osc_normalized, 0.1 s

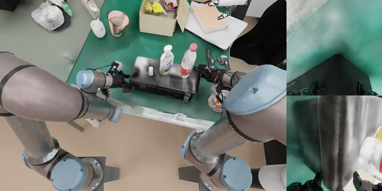R 506 -265 114, 59 54 -61, 19 64 75, 62. L 475 98 69, 35 -61 -71, 86 50 -1, 74. Camera 8 17 911, 41 2 -91, 0 -100 -2

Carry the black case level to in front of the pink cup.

[0.001, 0.000, 0.002, 0.000, 0.000, 0.000, -0.43, 0.000, 0.000, 0.000, 0.000, 0.000, 0.000, -0.70]
